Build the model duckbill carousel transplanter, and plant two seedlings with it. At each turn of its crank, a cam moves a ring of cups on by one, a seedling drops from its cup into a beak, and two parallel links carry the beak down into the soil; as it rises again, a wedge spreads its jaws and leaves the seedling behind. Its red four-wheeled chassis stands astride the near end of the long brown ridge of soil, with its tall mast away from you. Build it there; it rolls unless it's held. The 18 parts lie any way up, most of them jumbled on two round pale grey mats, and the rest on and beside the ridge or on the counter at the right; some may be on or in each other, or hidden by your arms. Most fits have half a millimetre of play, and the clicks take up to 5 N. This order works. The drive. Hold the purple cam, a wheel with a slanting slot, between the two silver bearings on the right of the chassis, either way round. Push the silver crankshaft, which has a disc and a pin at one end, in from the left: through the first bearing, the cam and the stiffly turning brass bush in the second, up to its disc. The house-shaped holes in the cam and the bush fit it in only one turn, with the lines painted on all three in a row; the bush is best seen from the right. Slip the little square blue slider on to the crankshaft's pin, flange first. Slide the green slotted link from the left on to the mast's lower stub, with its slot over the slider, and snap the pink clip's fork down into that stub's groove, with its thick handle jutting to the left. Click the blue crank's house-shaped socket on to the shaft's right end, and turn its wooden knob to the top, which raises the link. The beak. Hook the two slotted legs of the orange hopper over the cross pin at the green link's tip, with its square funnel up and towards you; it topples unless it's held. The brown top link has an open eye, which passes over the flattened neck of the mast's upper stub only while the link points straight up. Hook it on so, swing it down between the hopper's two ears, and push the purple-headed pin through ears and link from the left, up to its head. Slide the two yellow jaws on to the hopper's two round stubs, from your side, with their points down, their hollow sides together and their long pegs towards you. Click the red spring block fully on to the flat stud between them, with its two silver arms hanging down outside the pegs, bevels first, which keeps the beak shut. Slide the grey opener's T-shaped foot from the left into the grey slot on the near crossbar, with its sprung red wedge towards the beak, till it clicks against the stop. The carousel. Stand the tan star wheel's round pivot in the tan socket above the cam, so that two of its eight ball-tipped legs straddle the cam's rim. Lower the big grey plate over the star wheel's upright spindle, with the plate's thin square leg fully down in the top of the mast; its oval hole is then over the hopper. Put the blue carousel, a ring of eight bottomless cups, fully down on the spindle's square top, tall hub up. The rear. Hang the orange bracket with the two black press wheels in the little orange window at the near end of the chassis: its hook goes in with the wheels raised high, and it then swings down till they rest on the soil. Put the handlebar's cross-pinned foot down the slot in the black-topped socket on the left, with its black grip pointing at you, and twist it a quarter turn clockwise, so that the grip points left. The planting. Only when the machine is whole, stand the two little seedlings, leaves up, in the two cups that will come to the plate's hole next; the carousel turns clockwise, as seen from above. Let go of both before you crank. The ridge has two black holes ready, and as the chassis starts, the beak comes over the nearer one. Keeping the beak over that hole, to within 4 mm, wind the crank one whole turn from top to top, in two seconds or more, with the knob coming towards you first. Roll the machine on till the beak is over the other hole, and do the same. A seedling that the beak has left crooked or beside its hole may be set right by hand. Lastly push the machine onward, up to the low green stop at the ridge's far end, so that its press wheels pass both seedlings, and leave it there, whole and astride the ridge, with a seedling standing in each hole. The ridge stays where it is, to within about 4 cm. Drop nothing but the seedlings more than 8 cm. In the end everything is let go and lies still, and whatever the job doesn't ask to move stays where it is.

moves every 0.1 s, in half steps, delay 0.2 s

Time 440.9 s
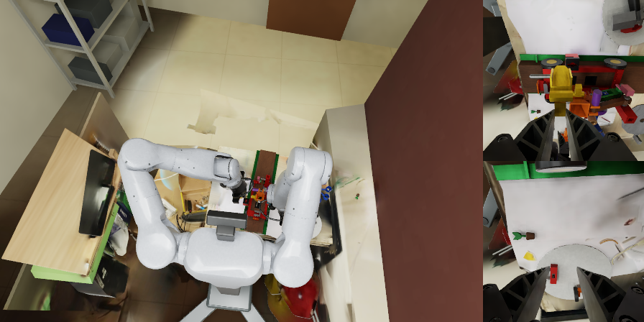C561 R562818351528596495525497597029e553679347 L513790366534594494518500598011e421694361

R522510481 L525512491
R522510481 L527510488
R517508484501502502500 L522508490
R518508486 L520510491
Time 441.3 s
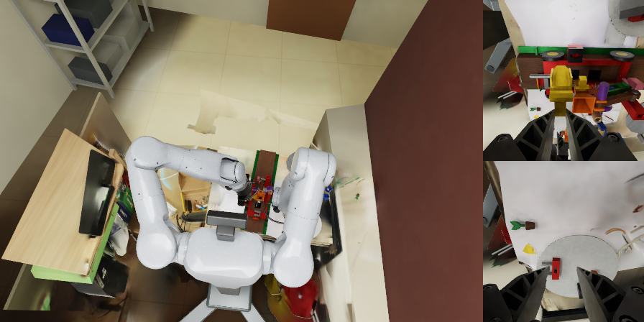C561 R567820348527596496526497596029e556680347 L518793364534594494518500598011e427694363

R521510484 L523514492e529500507
R521510484499502503500 L526516489e534500507
R520510482 L522518490
R522510481501504502500 L522518490
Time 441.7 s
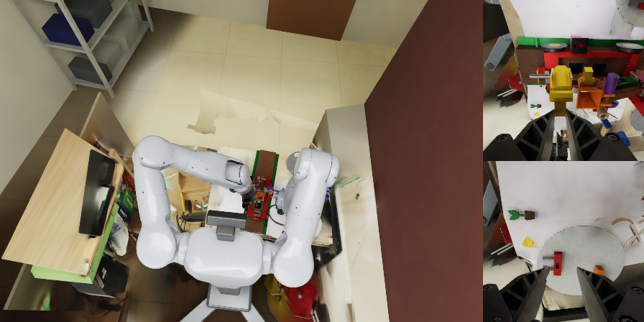C561 R571821346526596496527496596029e559681347 L523795362534594494518500598011e432695364

R522510481 L524518489
R522510481 L526516489
R518508486 L520512491
R508506490 L518514492
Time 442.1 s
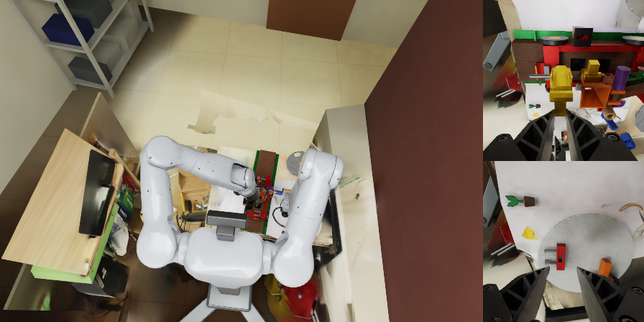C561 R575823344525597497529496596029e562682347 L527798361534594494518500598011e437697365

R502504495 L522518495e528506503
L521520493e529506502
L516520497
L514518496
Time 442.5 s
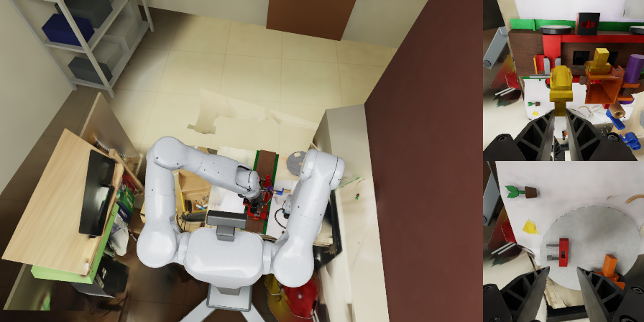C561 R577823342525597496529496596029e563683347 L531801360534594494518500598011e442699366

L514516496
L511514495
L512512497
L511512495
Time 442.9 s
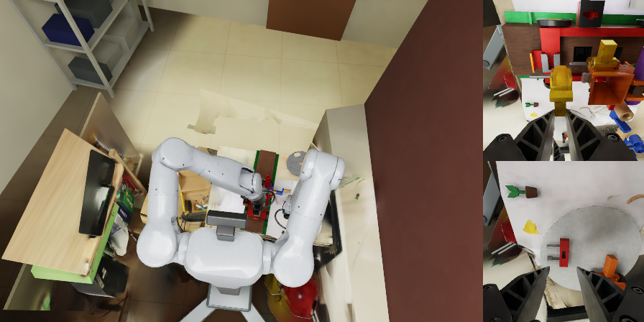C561 R577824342525597496529496596029e563683347 L534805359534594494518500598011e446701367

L507510497
L504508500
L503508507
L501508508
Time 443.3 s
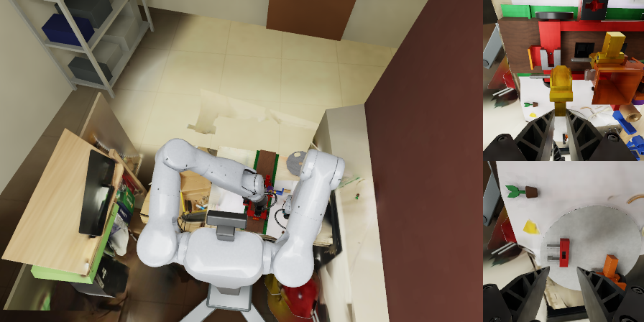C561 R577824342525597496529496596029e563683347 L536806359534594494518500598011e448703367

L501506506
L502506504
L502506504
L502506504
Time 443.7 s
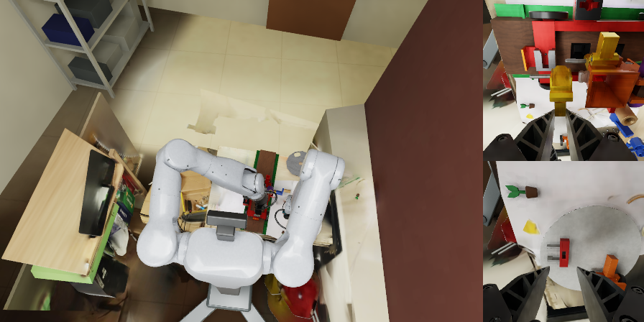C561 R577824342525597496529496596029e563683347 L536808361534594494518500598011e448704367

L502504504
L501504502
L501504502
L501506502
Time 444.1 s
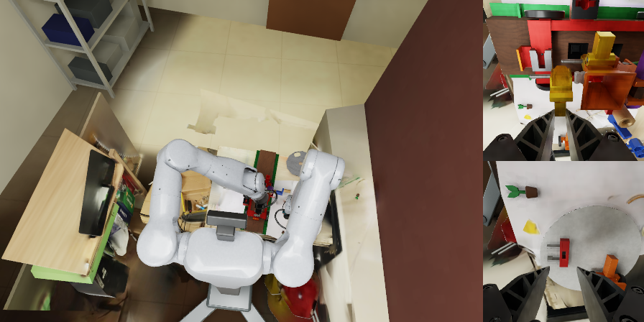C561 R577824342525597496529496596029e563683347 L537808362534594494518500598011e449704367

L502506504
L501506502
L501504502
L501504502
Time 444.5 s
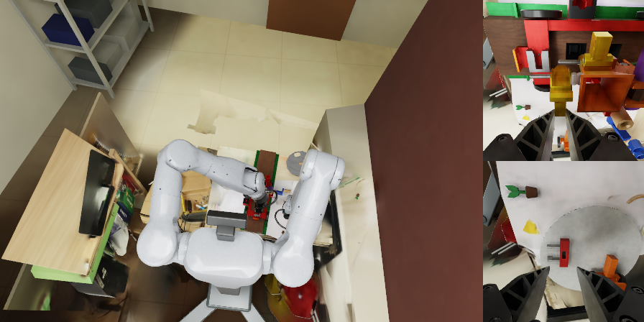C561 R577824342525597496529496596029e563683347 L537809363534594494518500598011e449704367

L502504504
L501504502
L500504500
hold
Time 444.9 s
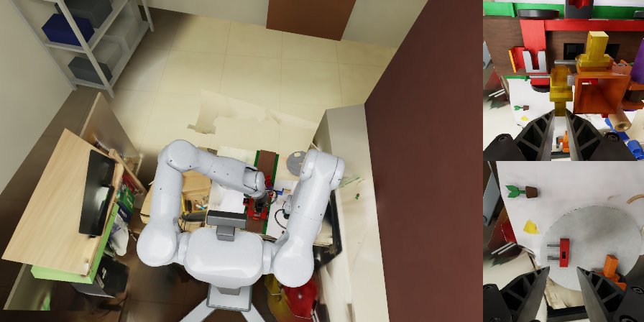C561 R577824342525597496529496596029e563683347 L537810363534594494518500598011e450705367

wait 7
L498500501
L500500504
L501500508
L501500508
L501500506
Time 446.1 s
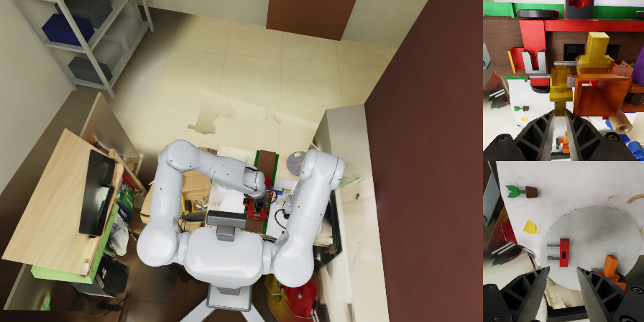C561 R577824342525597496529496596029e563683347 L537810364534594494518500598011e450705367

L501500506
L501500506
L501500508
L500500511
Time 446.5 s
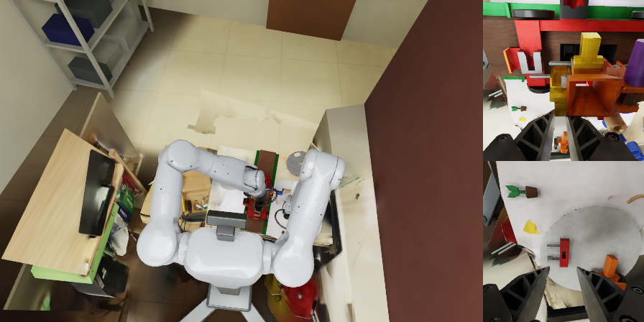C561 R577824342525597496529496596029e563683347 L537810365534594493518500598011e450705367

L500500511
L501500506
hold
hold
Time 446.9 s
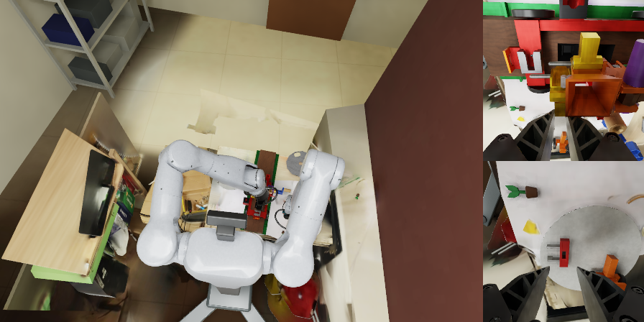C561 R577824342525597496529496596029e563683347 L538810366534594493518501598011e450705367

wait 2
L498500501
L498498496
L496498491
L498498490
L499498494
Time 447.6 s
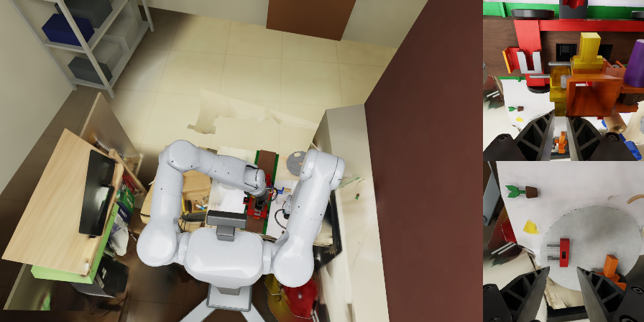C561 R577824342525597496529496596029e563683347 L538810366534594494518500598011e450705367

L500498496
L500498496
L500498496
hold
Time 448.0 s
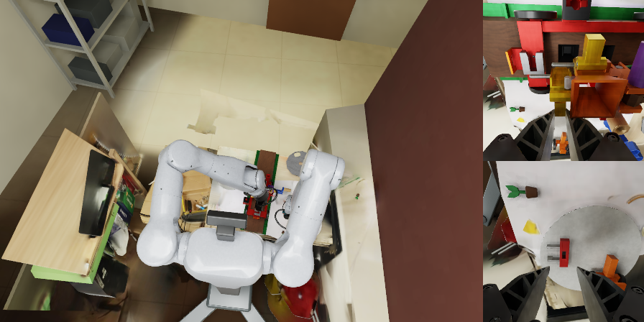C561 R577824342525597496529496596029e563683347 L537810365534594494518500598011e450705367

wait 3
L499498503
L500496504502498499490
L500498504
hold
L502500504
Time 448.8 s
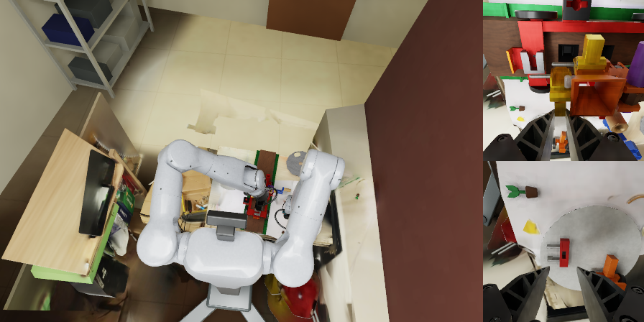C561 R577824342525597496529496596029e563683347 L537810366534594495517499598011e450705367

L501500506
L501500508
L502500510
L503500512
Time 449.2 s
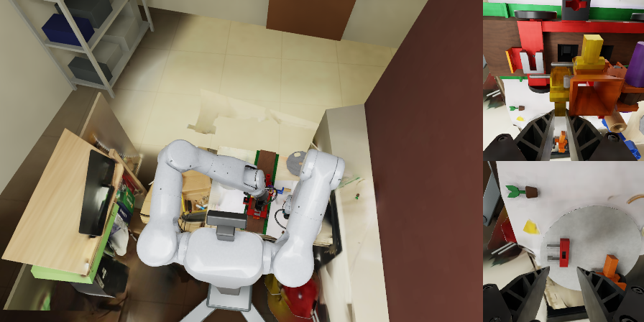C561 R577824342525597496529496596029e563683347 L537809366534594494517499598011e449705367

L503502512
L501502508
L500502504
hold
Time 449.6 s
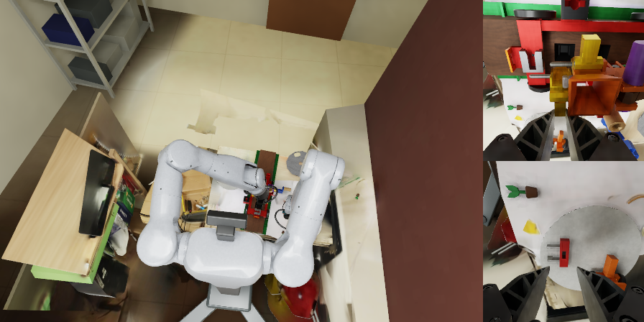C561 R577824342525597496529496596029e563683347 L538809367534594494517500599011e450705367

hold
hold
hold
hold
hold
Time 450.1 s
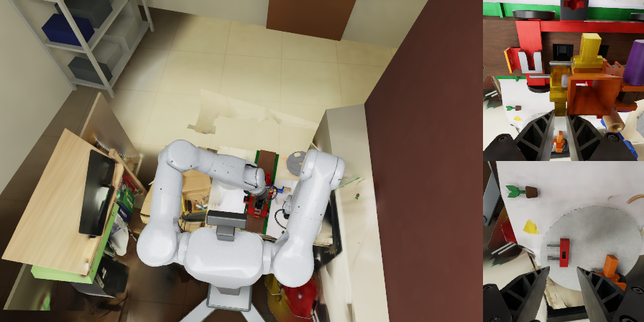C561 R577824342525597496529496596029e563683347 L538809368534594495517499598011e450705367

hold
L501502497
L499502494
L499502492
L499502492
L500502496
L500502496
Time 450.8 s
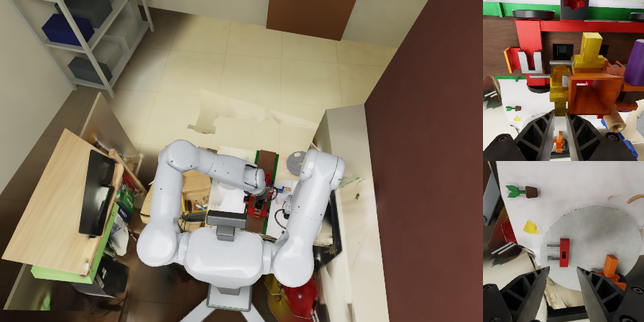C561 R577824342525597496529496596029e563683347 L538810367534594495517499598011e450705367

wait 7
L502502499
hold
hold
L502500504
L501500508
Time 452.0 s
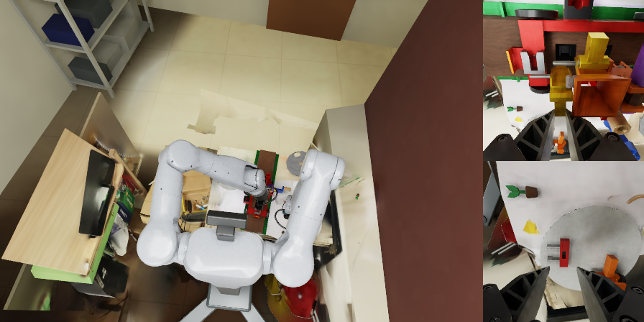C561 R577824342525597496529496596029e563683347 L538810367534594495517499598011e450705367

L501500508
L501500508
L502500510
L501500513
L500502509
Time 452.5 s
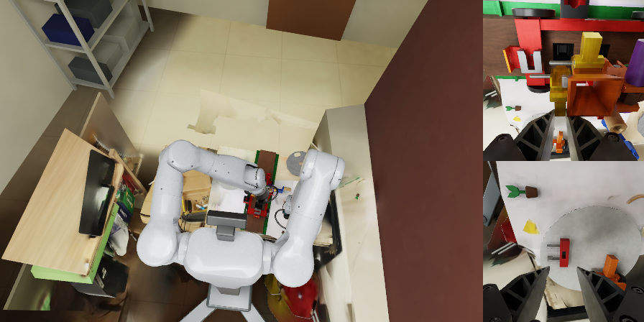C561 R577824342525597496529496596029e563683347 L538810368534594494517500598011e450705367

L499502507
hold
hold
hold
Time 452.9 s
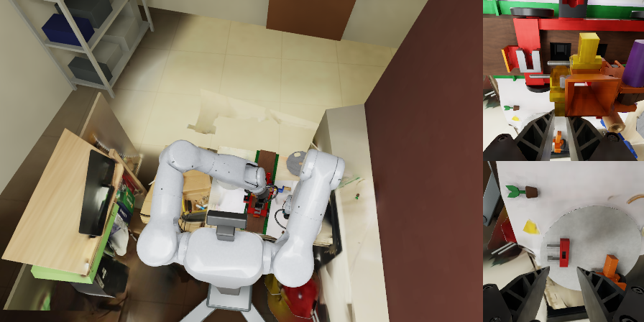C561 R577824342525597496529496596029e563683347 L538810369534594494517499598011e451705367

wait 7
L498500496
L497500493
L496498491
L496498491
L499496494
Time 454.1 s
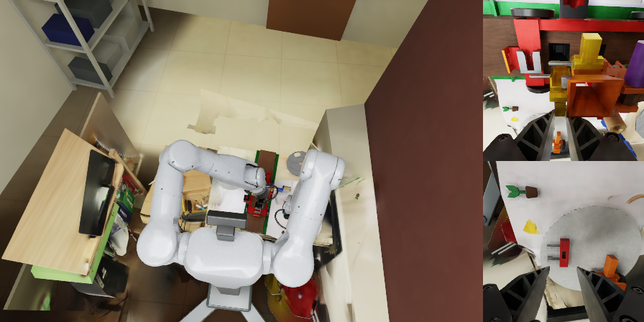C561 R577824342525597496529496596029e563683347 L538810368534594495517499598011e451705367

L500498496
hold
hold
L502496499
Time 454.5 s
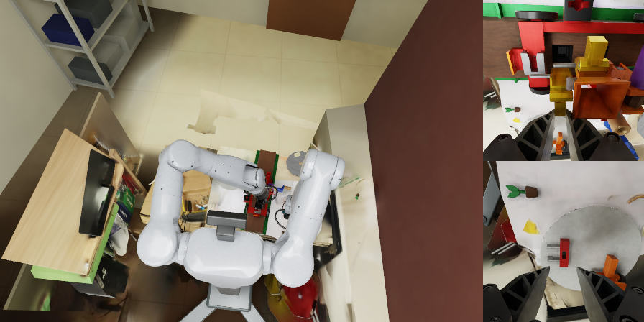C561 R577824342525597496529496596029e563683347 L538810368534594495517499598011e450705367

L502496499
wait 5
L501500502
L502498504
L502498504
hold
L502500504
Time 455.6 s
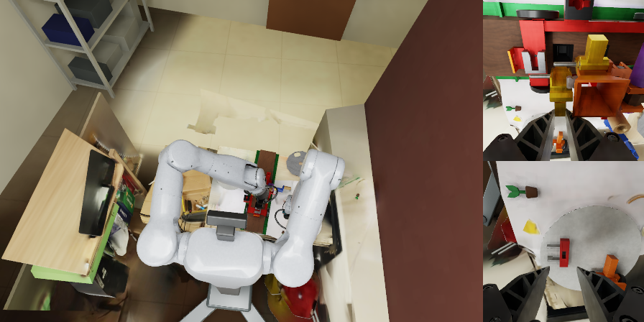C561 R577824342525597496529496596029e563683347 L538810368534594494517499598011e450705367

L502500505
L503500507
L502500505
L502502504
L502502505
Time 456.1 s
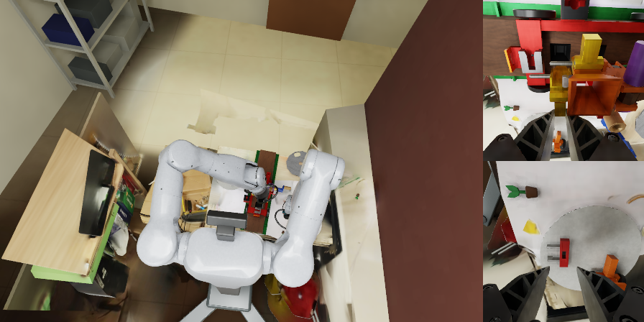C561 R577824342525597496529496596029e563683347 L538810369534594495517499599011e450705367

L502502505
L501502506
hold
hold
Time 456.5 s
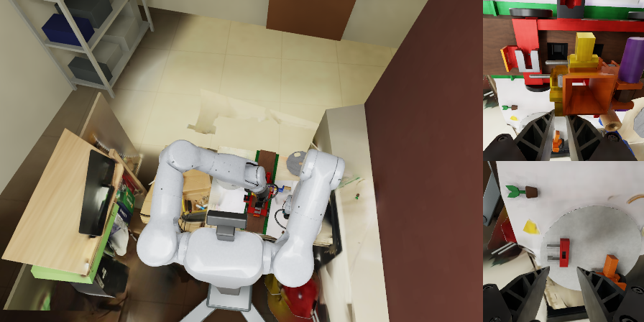C561 R577824342525597496529496596029e563683347 L538809370534594495517499599011e451705367

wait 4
L501500502
L502500505
L501500508
L501500506
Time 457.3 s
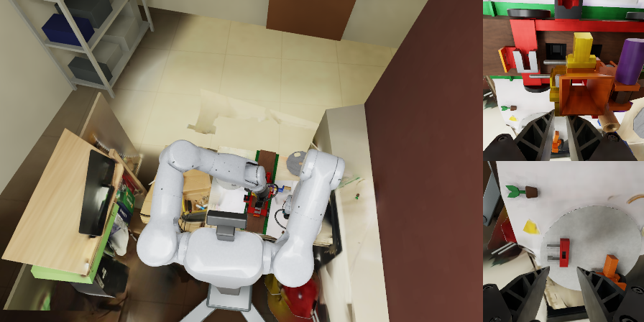C561 R577824342525597496529496596029e563683347 L538810370534594495517499598011e451705367

L501500506
L501500508
L501500508
L501500506
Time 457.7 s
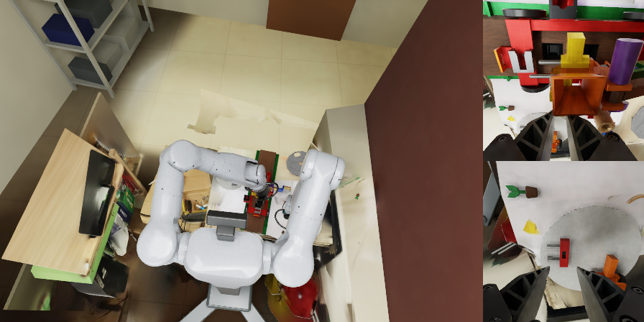C561 R577824342525597496529496596029e563683347 L539810372534594495517499598011e451705367

L501500506
L501500508
L501502508
L501502506
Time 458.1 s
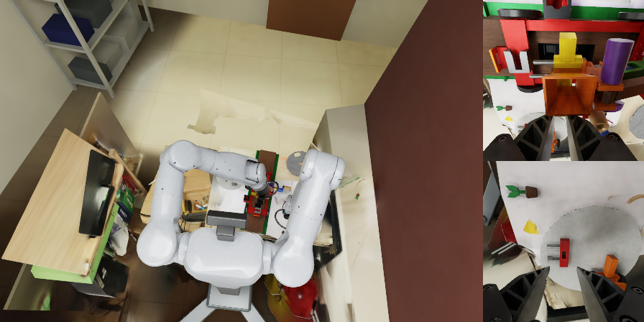C561 R577824342525597496529496596029e563683347 L539809373534594495517499598011e451705367

L502500505
hold
hold
hold
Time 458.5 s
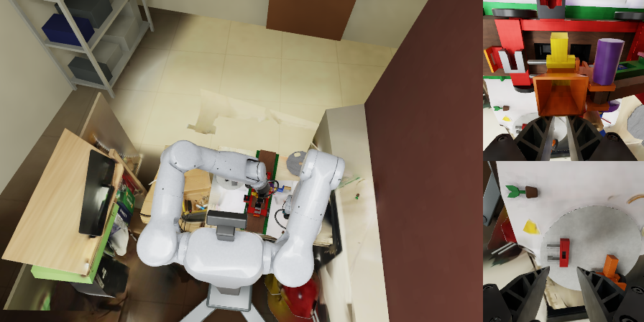C561 R577824342525597496529496596029e563683347 L539810374534594495517499598011e452705367

hold
R503508501500502500500
R504516500
R504520500498502501500
R502520499
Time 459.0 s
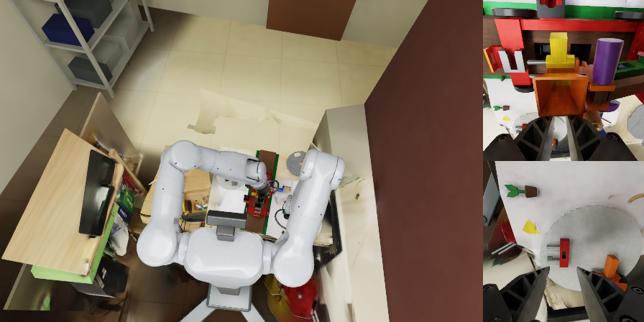C561 R578825342525597496529496595029e563684347 L539810374534594495517499598011e452705367

R502518499497502499500
R500514500
R502512499
R502512499
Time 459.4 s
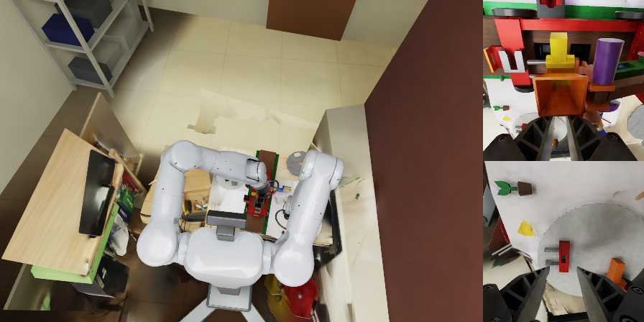C561 R578828342525597495531497595029e564688349 L539810374534594495517499598011e452705367

R502512499
R503512501
R502510499
R500510500
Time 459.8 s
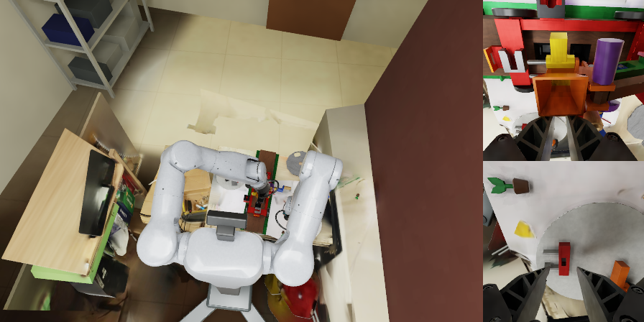C561 R579830342526596494531498595029e564690349 L539810374534594495517499598011e452705367

R500508500
R501508502
R501508502
R501508502
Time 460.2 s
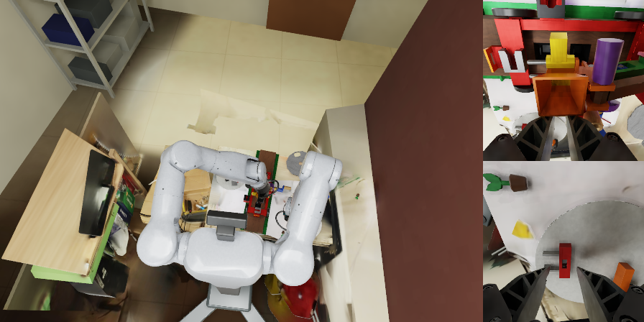C561 R579832342526596494531498595029e565691350 L539810374534594495517499598011e452705367

R498506501
R498506501
R501506502
R501506502
